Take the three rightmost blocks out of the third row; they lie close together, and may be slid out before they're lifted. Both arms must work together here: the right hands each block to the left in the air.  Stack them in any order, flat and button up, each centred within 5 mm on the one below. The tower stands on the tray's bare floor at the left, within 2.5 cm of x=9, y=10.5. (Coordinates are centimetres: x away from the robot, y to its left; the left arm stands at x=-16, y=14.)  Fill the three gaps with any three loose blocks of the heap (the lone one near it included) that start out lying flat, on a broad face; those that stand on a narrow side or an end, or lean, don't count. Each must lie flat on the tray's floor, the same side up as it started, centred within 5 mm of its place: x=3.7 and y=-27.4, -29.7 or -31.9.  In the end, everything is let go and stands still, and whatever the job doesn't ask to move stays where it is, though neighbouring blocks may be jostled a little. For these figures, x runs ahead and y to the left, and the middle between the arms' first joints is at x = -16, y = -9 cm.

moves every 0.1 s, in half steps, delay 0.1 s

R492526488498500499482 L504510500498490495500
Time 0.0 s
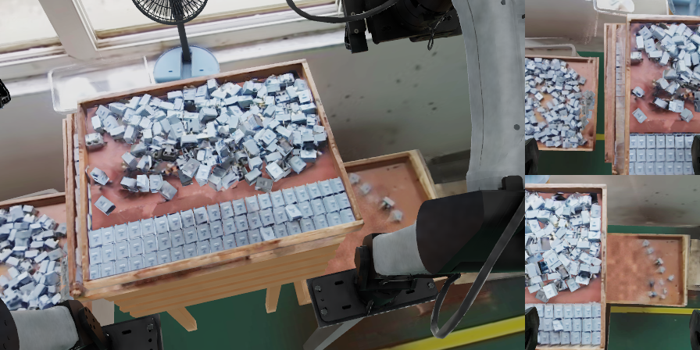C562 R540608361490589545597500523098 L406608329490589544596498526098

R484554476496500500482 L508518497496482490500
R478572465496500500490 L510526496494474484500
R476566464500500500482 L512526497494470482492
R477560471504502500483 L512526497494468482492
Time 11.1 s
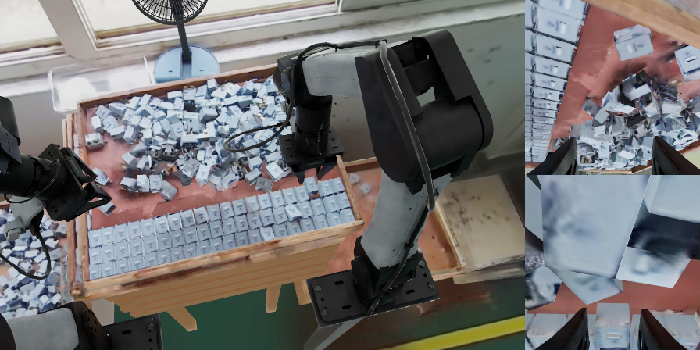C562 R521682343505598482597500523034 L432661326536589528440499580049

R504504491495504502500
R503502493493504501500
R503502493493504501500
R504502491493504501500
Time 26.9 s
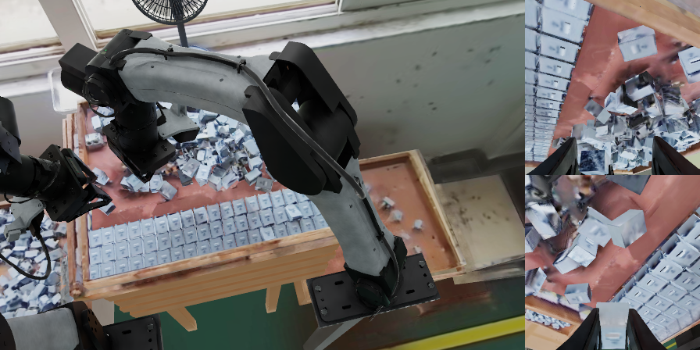C562 R447661333485598488569502428019 L432661325537589527440500580048

R475500498499514497490
R475502498501514498490
R476502494499514497490
R483502495499510497490
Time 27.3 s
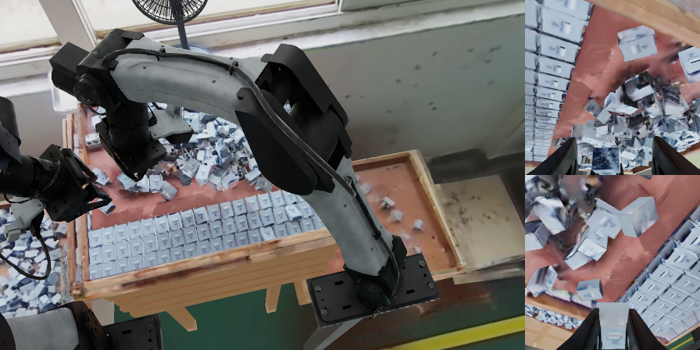C562 R444661333483598489564502423019 L432661325537589527440500580048

R484500496501506498490
R492502494
R494502493
R494502493
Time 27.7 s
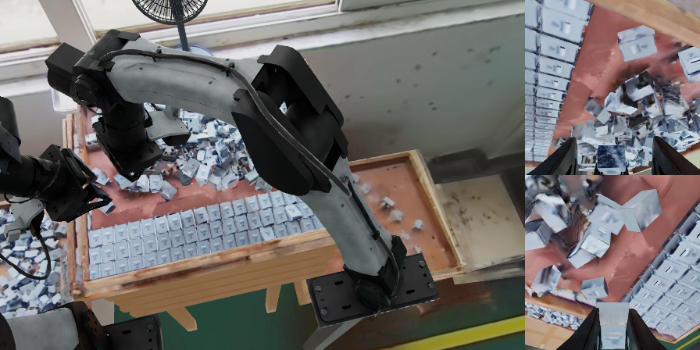C562 R443661334483598489562502421019 L432661325537589527440500580048

R494502493
R494502493
R494502493
R495500496
hold
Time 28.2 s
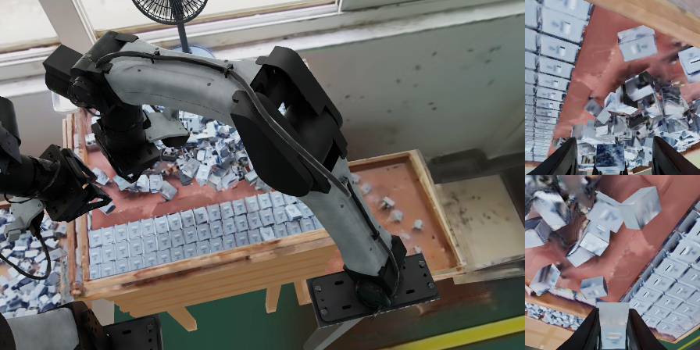C562 R442661333483598489562502421019 L432661325537589527440500580048

hold
hold
hold
L508500506
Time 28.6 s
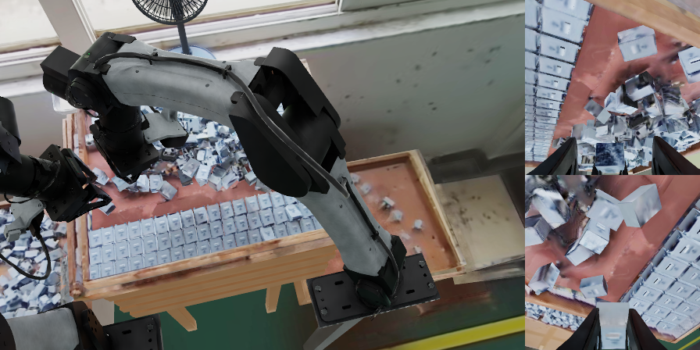C562 R442661333484598490562502421019 L432661325537589527440500580048

L516500509
L519500512503498499500
L513500510
L512502507
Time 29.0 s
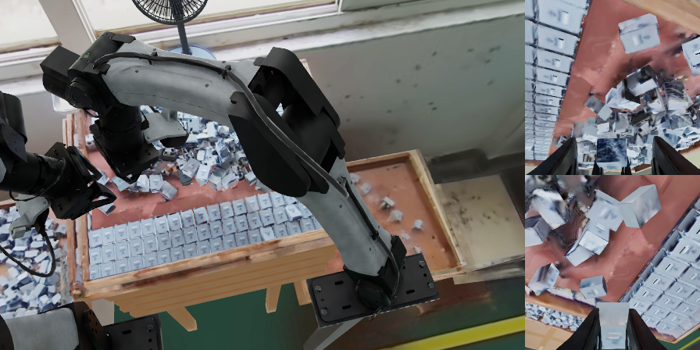C562 R442661333484598489562502421019 L434661327537589528441500581048

L515502506
L517502505
L517504505500496500500
L510504502
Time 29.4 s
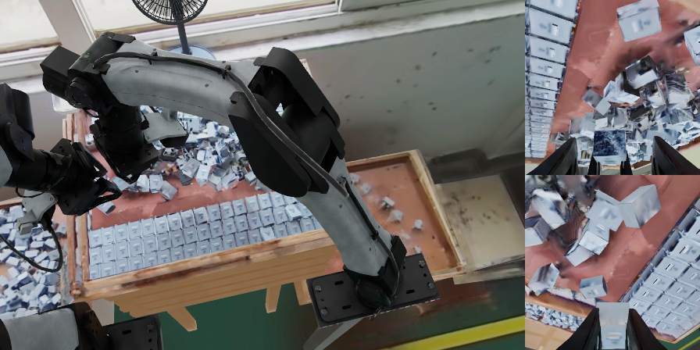C562 R442661333484598489562502421019 L436660329538588529441499580048

L504504500
L502506496
L500506494
L500506494
